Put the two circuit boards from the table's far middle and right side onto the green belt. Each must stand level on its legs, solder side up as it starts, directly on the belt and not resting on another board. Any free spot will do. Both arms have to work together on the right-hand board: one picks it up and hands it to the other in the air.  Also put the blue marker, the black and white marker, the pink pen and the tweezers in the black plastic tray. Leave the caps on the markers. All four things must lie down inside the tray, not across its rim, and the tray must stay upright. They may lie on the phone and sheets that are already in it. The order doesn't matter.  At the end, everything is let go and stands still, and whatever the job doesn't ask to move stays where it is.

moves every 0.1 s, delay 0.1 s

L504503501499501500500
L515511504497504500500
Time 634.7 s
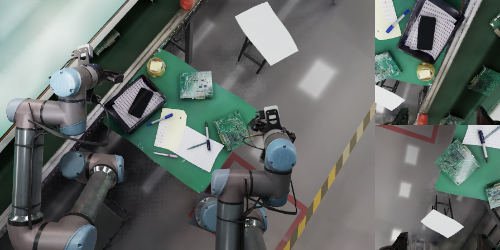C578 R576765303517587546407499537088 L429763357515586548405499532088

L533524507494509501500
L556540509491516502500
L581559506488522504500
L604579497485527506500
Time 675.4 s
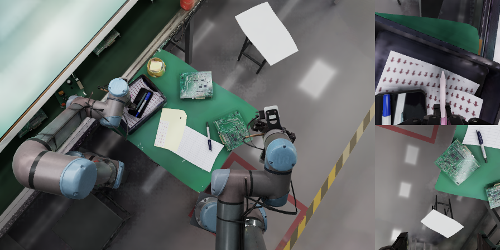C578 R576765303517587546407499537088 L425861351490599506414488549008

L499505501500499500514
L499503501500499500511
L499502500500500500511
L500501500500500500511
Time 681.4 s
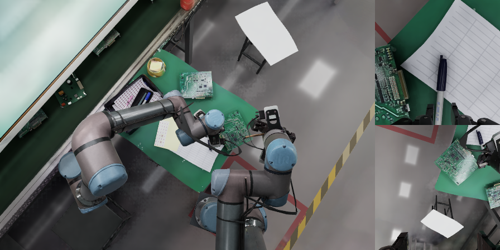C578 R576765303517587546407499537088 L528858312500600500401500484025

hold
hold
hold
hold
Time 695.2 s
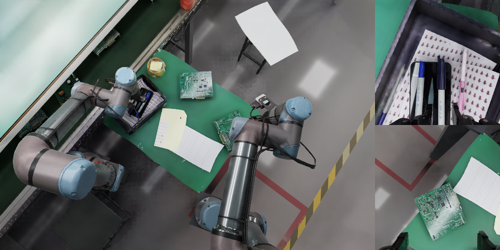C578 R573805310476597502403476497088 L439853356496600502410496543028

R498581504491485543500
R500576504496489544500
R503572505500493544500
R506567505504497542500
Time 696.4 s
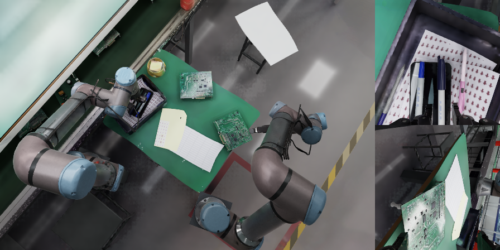C578 R575849314411546498455413481088 L438853355496600502410496543028

R502505501
R501503500
hold
hold
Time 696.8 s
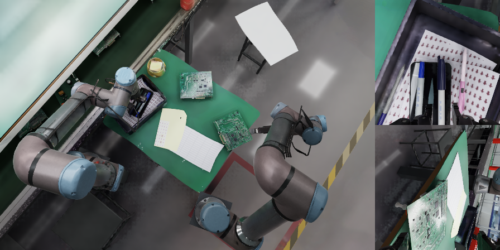C578 R576850314410543499458412480088 L438853355496600502410496543028

hold
hold
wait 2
R500501501500500500460
R501502501500500500460
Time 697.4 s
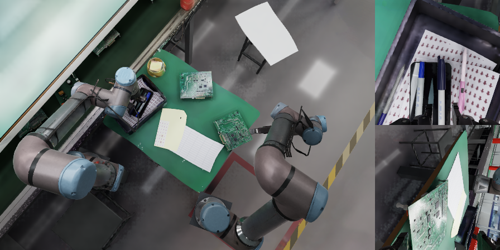C578 R576851314410543500458411480088 L438853355496600502410496543028

R501507502500500500460
R502511503
R502515504500500500460
R503517505500500500469
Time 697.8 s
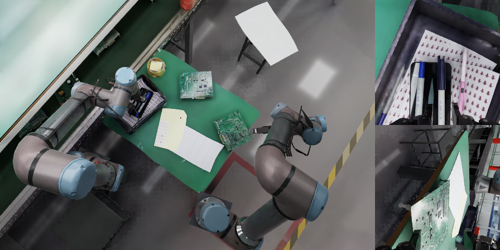C578 R576852314410543500458411480053 L438853355496600502410496543028

R502514504500500500480
R502514504500500500480
R502513504500500500492
R502513504
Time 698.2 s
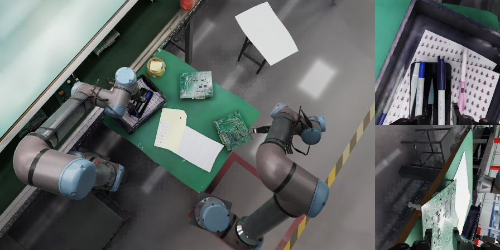C578 R577855315410543500458411480028 L438853355496600502410496543028

R501513504
R500512503
R498511503
R498508502
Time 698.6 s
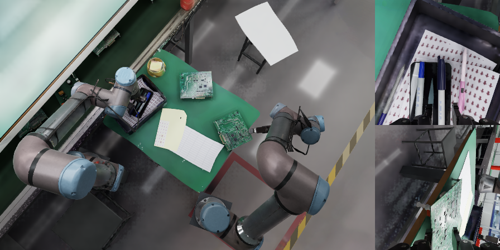C578 R577858316410543500458411480028 L438853355496600502410496543028

R496506501
R495505500
R493504500
R493503500
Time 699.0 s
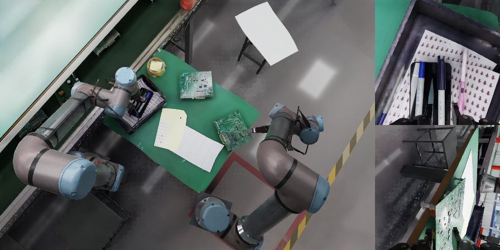C578 R577860316410543500458412480028 L438853355496600502410496543028

R493503500
R494502500
R495501500
R495500499
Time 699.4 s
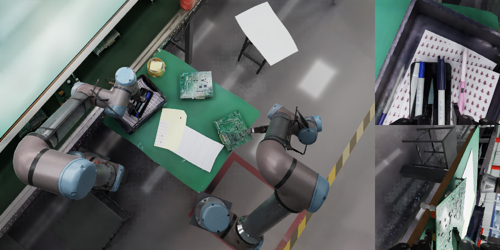C578 R575861316410543500458411480028 L438853355496600502410496543028

R495500499
R495500499
R495499500
R495499500
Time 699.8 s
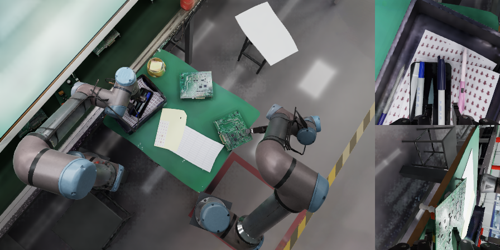C578 R574861316410543500458411481028 L438853355496600502410496543028

R495499500
R495499500
R495499500
R495499500
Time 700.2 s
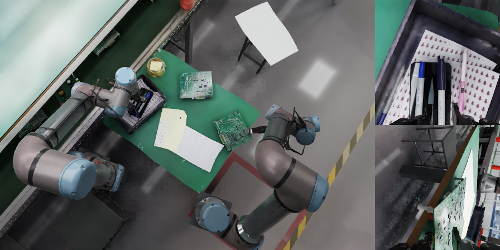C578 R573861316410543500458411481028 L438853355496600502410496543028

R495500500
R495500500
R496500500
R497499500
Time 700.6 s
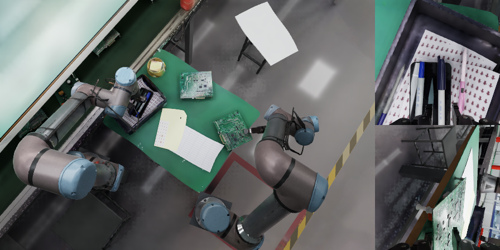C578 R572861316410543500458411481028 L438853355496600502410496543028

R498499500
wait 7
R501499500
R502498500499500502500
R501495500498500503491
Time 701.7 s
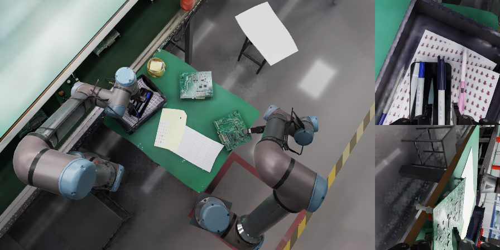C578 R572861316410543499458411480028 L438853355496600502410496543028

R501492500497500505491
R500490499496500507483
R499488499496500508483
R498487499496500509484
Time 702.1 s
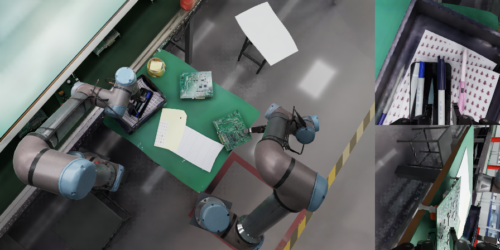C578 R572859316408540499461410482020 L438853355496600502410496543028

R497486498496500509486
R496486498496500509489
R496486497496500508490
R497488498497500506493
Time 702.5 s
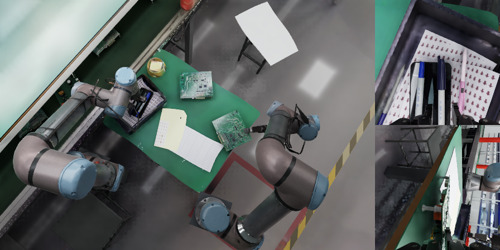C578 R571855316406533497468406485008 L438853355496600502410496543028

R498489498498500504493
R499487499499500502494
R500484499
R500486500
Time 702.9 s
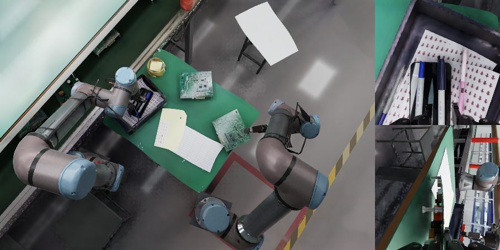C578 R570853315404529497472405487005 L438853355496600502410496543028

R501489500
R501493500
R501497500
hold
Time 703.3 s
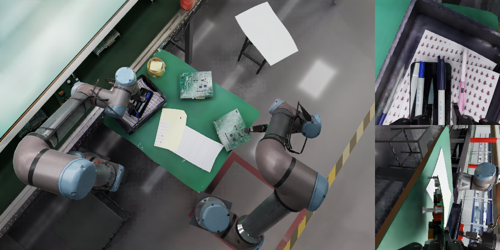C578 R570850315404529497472405487005 L438853355496600502410496543028

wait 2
R499498499498500501496
R495494497493500503496
R490488494486500505496
R484481490478499508496
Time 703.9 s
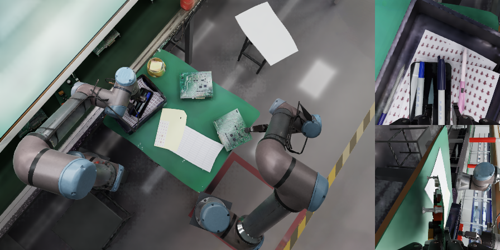C578 R570849315404528496473404489005 L438853355496600502410496543028

R478472486469499511496
R473463484461498513496
R471454482454497515496
R470446483448496515496
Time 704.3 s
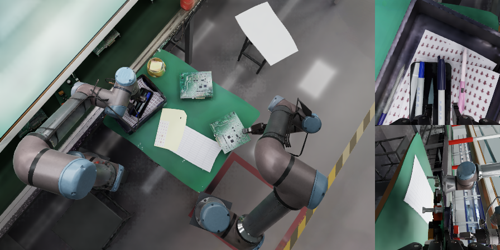C578 R565842312402518490481402511005 L438853355496600502410496543028

R470439485445494516496
R472434488443493515496
R475431492444492515496
R479432496446491514496
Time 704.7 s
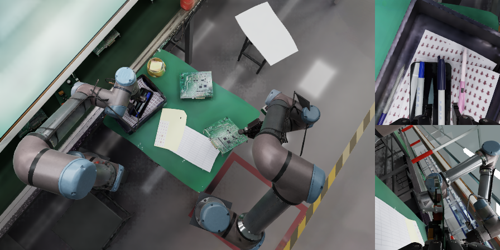C578 R558828308401499483492414551005 L438853355496600502410496543028

R483435500450491512496
R486442503455491511496
R489452504463492509496
R492464504472494506496
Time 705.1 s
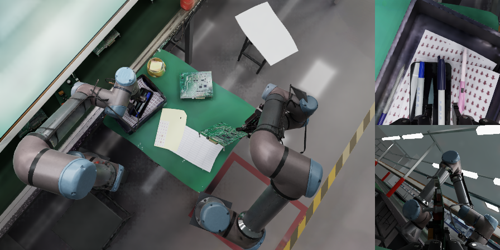C578 R554812308404480481496442581005 L438853355496600502410496543028

R495477503482496504496
R497487502489498502496
R499494501494499501496
R499498501497499501496
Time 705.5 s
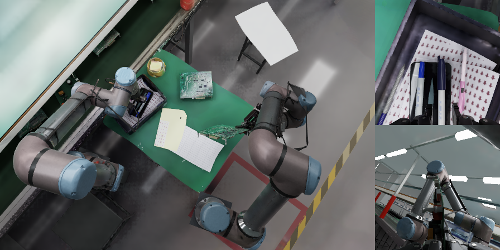C578 R552805308406472481495457590005 L438853355496600502410496543028

hold
hold
hold
hold
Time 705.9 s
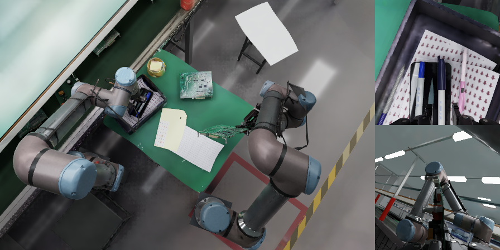C578 R552804309406471482495459591005 L438853355496600502410496543028

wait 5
L504498500501501500500
L515491501503506500500
L533481502507513501500
L555467500512521501500
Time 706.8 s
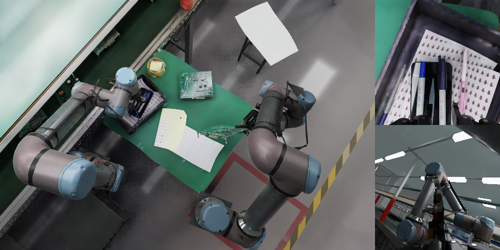C578 R552805309406471481494459591005 L440852355496600502410495544028

L579453496516530500500
L601439486520537499500
L620426471524543498500
L598439473519534498500
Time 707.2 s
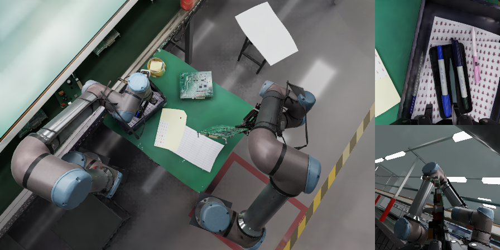C578 R552805309406471481494459591005 L456842355498599515422489562028

L606430457521537496500
L612422440521539494500
L590436448517531495500
L596426429519534493500
